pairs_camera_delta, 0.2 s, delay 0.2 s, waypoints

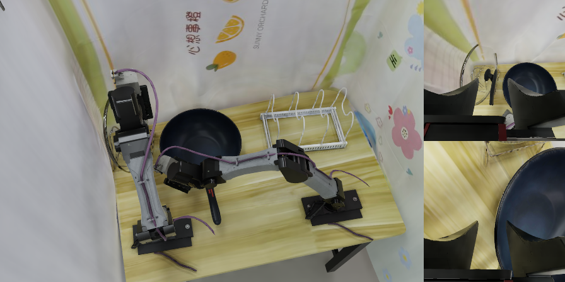R -114 130 1416, -55 -5 83, 37 -91 20, 51. L -234 -108 1159, -19 -57 80, 98 -18 11, 55. Camera 1362, 0 -50 -86

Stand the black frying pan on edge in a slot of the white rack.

R: position x=+4 y=-2 z=+11 rotation rx=-1.0 ry=+1.1 rz=-0.6 grip=-51 | L: position x=-3 y=+2 z=-7 rotation rx=+1.4 ry=-0.7 rz=-1.1 grip=+1
